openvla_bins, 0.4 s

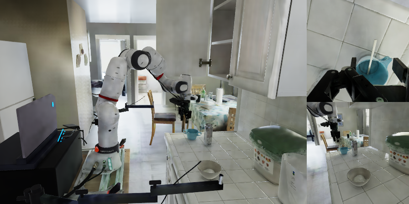R 232 144 1441, 0 97 23, -41 -21 89, 59. Camera 646, 0 -97 -24

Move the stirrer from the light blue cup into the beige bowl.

123 140 133 128 130 128 136
